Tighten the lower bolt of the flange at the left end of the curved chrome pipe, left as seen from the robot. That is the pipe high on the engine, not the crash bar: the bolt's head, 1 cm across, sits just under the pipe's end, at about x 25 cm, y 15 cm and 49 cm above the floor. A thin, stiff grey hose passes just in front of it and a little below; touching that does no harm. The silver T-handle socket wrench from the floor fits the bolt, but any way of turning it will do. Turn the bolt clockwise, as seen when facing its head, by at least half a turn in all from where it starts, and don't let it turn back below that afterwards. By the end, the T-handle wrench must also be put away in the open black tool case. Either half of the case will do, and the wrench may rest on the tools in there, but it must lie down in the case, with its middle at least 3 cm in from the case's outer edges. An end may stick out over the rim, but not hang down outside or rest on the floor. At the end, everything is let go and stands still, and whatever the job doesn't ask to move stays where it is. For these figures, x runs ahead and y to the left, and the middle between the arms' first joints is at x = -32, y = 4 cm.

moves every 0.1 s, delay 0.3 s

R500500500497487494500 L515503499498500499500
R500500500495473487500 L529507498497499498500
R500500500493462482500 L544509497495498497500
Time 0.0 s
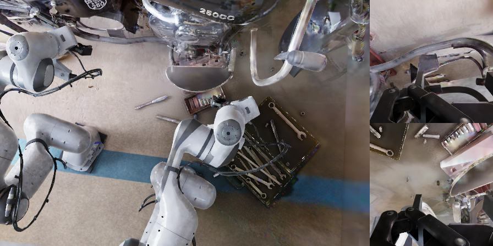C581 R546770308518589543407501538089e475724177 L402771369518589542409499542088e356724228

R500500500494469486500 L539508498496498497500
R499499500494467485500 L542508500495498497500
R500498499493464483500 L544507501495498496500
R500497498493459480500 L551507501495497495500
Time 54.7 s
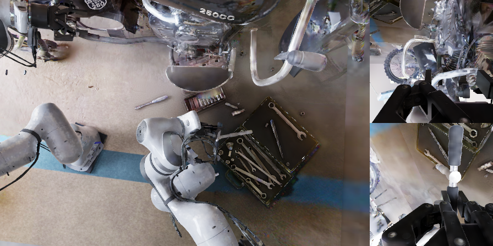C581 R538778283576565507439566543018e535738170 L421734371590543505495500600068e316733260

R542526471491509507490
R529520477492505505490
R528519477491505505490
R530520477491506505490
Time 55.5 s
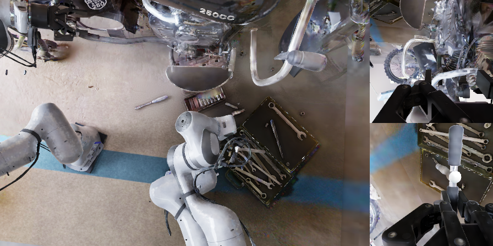C581 R560790271565575486440561551018e530745164 L421734371590543505495500600068e316733260

R536519480490507508490
R527515485491505506490
R529515485491505506490
R531516485490506506490
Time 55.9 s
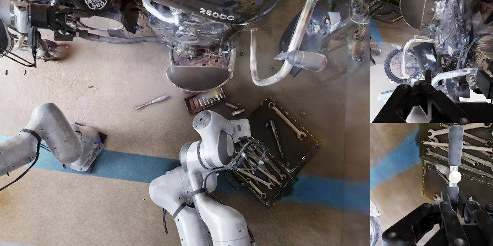C581 R569796266558578478441559555018e528746163 L421734371590543505495500600068e316733260

R534518484490506507490
R528515487490504506490
R525512488491503506490
R521510490491502505490
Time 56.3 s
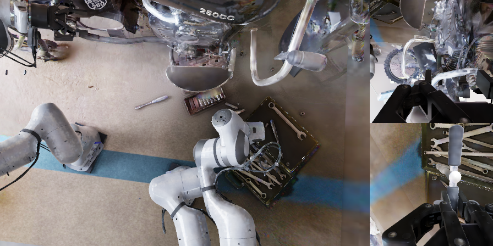C581 R577801261550581470442557559018e527743164 L421734371590543505495500600068e316733260

R519509491492502505490
R516508493492501504490
R513506495493500503490
R511505498493499503490
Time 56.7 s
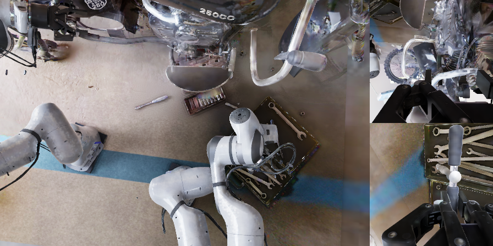C581 R585806257543583464444556561018e529739167 L421734371590543505495500600068e316733260

R509504499494498503490
R508504501494497503490
R507504501494497503490
R507504501494497503490
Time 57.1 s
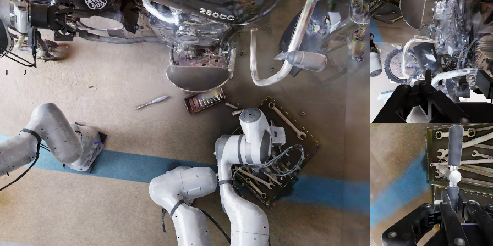C581 R589808254538583460445555563018e529737168 L421734371590543505495500600068e316733260

R504503502494497502490
R502501504495496502490
R500500505495495501490
R499499505495495501490
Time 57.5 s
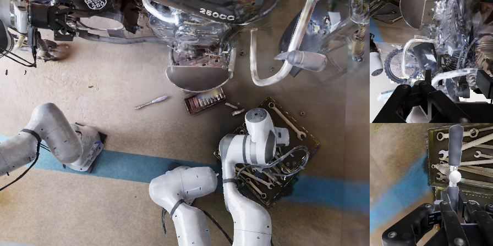C581 R592809253536584458446555563018e530736170 L421734371590543505495500600068e316733260

R499500505495495501490
R499500504495495501490
R499499504496496501490
R499499501497498500490
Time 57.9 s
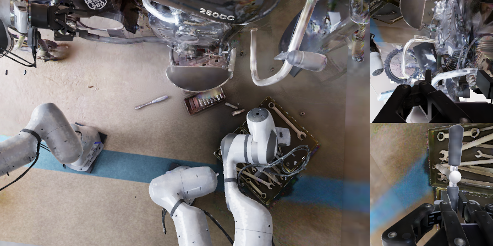C581 R592809253535583458446555563018e531735170 L421734371590543505495500600068e316733260

R500498499
R500499496
R500499496
R499499497
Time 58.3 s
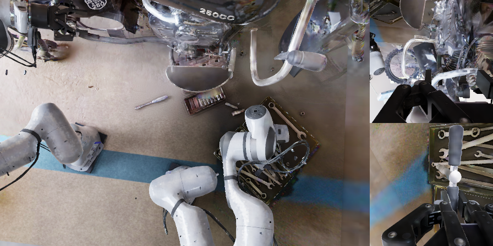C581 R592810255537582457443556559018e532734172 L421734371590543505495500600068e316733260

hold
hold
hold
hold
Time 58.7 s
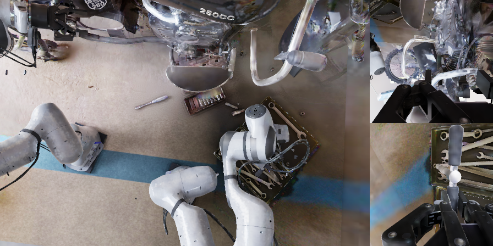C581 R592809254537582456443558559018e532734172 L421734371590543505495500600068e316733260

R499512500500501502490
R499524500499502503490
R499534501498503504490
R498539504498504504490
R493537512500503503490
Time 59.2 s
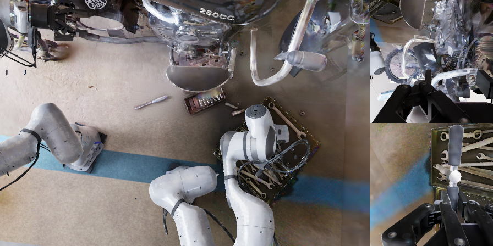C581 R592810253536582455443557559018e533734173 L421734371590543505495500600068e316733260

R489534519502503502490
R487531522504502501490
R484533522505503502490e511489518
R481540522507503504490e511492516
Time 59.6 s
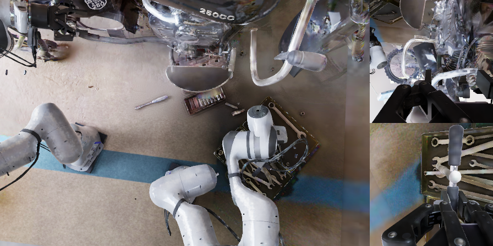C581 R591821253530583453440555558019e538735175 L421734371590543505495500600068e316733260

R479545521508503505490
R479546516507504506490
R480543510506504505490
R483539506505504504490
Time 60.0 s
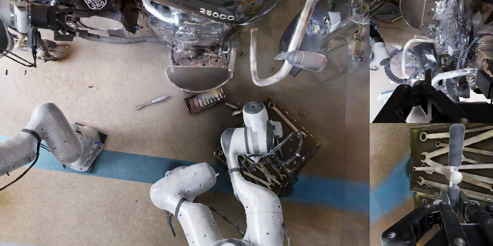C581 R588827260530584455439553559020e543734179 L421734371590543505495500600068e316733260

R487529503504504503490
R488525501504504502490
R490522500503504502490
R491521499503504502490
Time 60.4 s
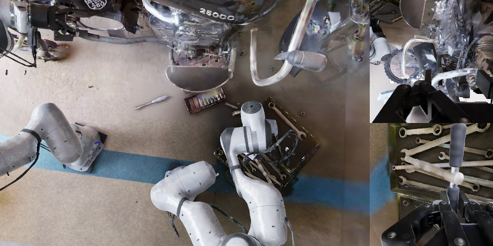C581 R584836264526587459437548561020e547735182 L421734371590543505495500600068e316733260

R491521499503504501490
R491519500504503501490
R491518503504503501490
R491516506504503501490
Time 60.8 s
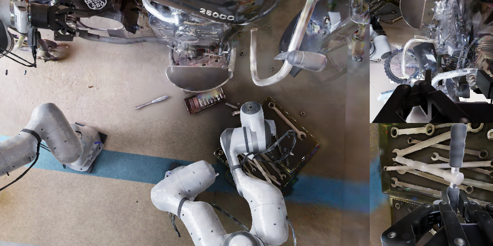C581 R583840265524588459436546562019e549736183 L421734371590543505495500600068e316733260

R492513506504503500490
R493511505504503500490
R493509504504503500490
R494507504504503500490
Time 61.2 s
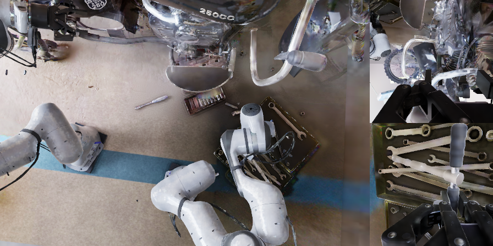C581 R582843264523589460436545562019e549737183 L421734371590543505495500600068e316733260

R494507504504503500490
R494507504504503500490
R494506503503502500490
R495504502
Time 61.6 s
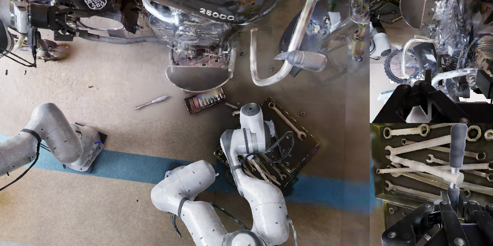C581 R582844265522589460436544563019e550737183 L421734371590543505495500600068e316733260

R496502501
R497501500
hold
R500499498
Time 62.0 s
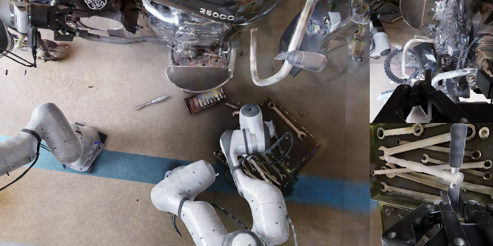C581 R581846266522590462437543565019e550737183 L421734371590543505495500600068e316733260

R501499497
R501499497
R501499497
R501499497
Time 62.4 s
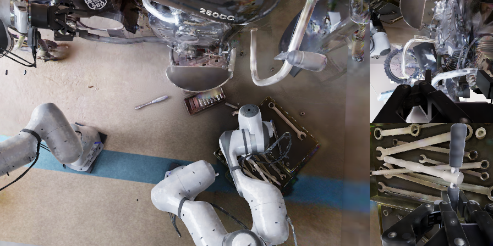C581 R581846266522590463437542565019e550737183 L421734371590543505495500600068e316733260

R501499498
R501499499
R501498500
R501498500
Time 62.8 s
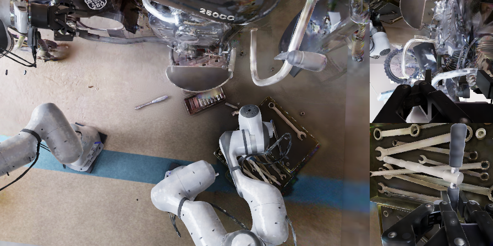C581 R580846266521590463437542566019e549737183 L421734371590543505495500600068e316733260

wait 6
R500502501
R500505501
R500506501500500501490
R499509501
R499512502
R500512502501499502490
R500514503
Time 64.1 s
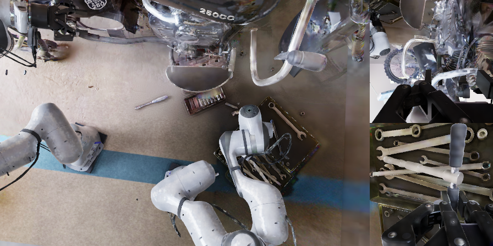C581 R581846265522590462438542566019e549737183 L421734371590543505495500600068e316733260

R500516503
R500516503
R500517504503501502490
R500500500500500500490
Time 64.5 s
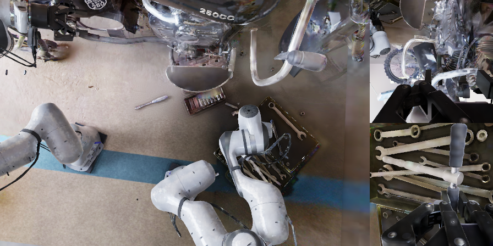C581 R580847265522590462437543565019e550737183 L421734371590543505495500600068e316733260

R500500500
hold
hold
hold
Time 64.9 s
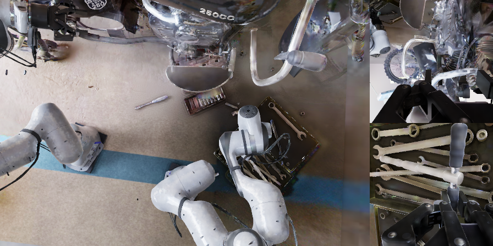C581 R580849265521590462436543564019e550737184 L421734371590543505495500600068e316733260

R499503500
R499506500
R499507501
R499510501
R499512502
R499513502
R499515503
R499517503
R499516503
R499517503
R499518503
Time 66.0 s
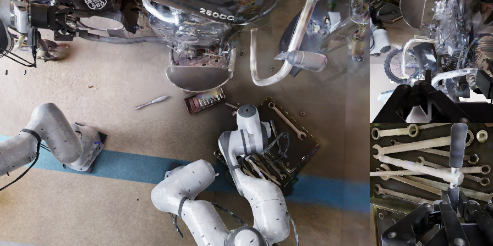C581 R580850265522589461436544563019e551737185 L421734371590543505495500600068e316733260

R499518503502502501490
R499516503502502501490
R500513504503502501490
R500511504503503501490
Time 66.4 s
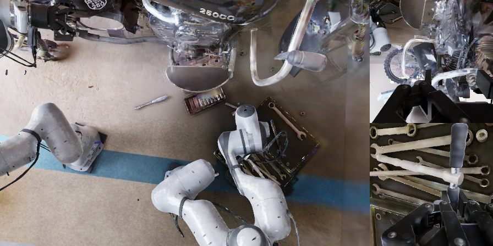C581 R579852265523589460435544562019e553737186 L421734371590543505495500600068e316733260

R500511504503503501490
R500509503502502501490
R499507502
R499504502
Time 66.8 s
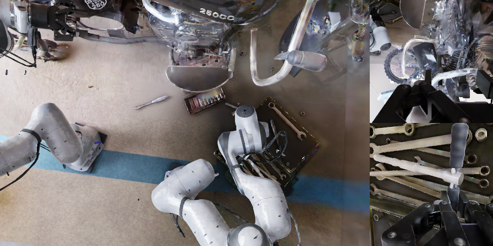C581 R579853265523589461435544562019e553738186 L421734371590543505495500600068e316733260

R499501501
hold
hold
hold
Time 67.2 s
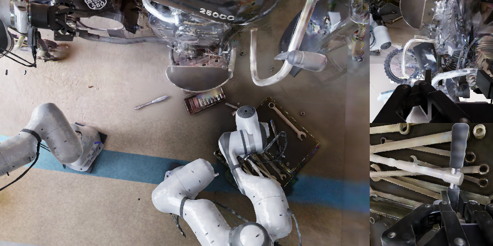C581 R580856266522590461436543564019e554738187 L421734371590543505495500600068e316733260

hold
hold
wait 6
R500499500500500500516
R500499500500500500516
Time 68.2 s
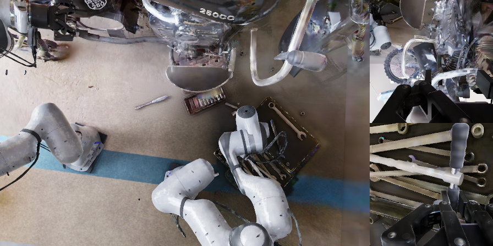C581 R579856266521590462436542564019e554739187 L421734371590543505495500600068e316733260

R500499500500500500516
R500498499499500499509
R501498497
R502498497
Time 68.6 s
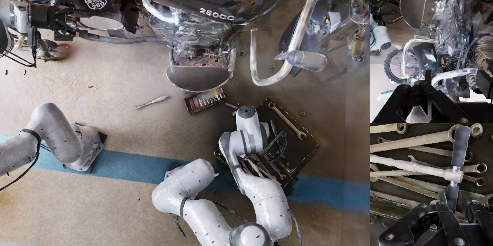C581 R579856267521590463436542565031e554739186 L421734371590543505495500600068e316733260

R502498497
R501498497
R501499498
R501499498
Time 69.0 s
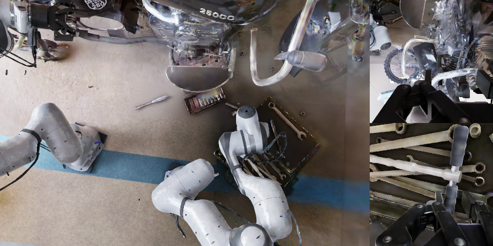C581 R579856267521590463436541565035e555740186 L421734371590543505495500600068e316733260

hold
R499490502
R497481505
R494470508
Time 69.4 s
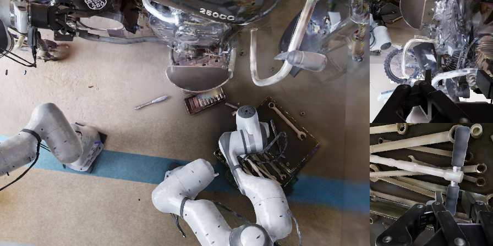C581 R579856266521590462436542565035e554740186 L421734371590543505495500600068e316733260

R491464508
R491457505
R492453503
R494446501500500503500
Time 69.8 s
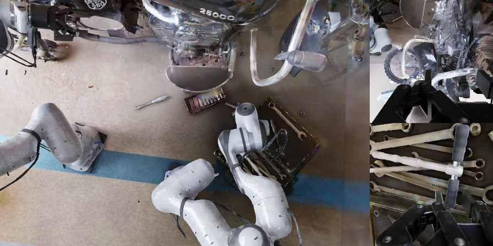C581 R580851268523590462437543564035e554739186 L421734371590543505495500600068e316733260

R495441500500499504500
R495438500500499504500e476487488
R496436502500499505500e478488490
R497455502501499505500
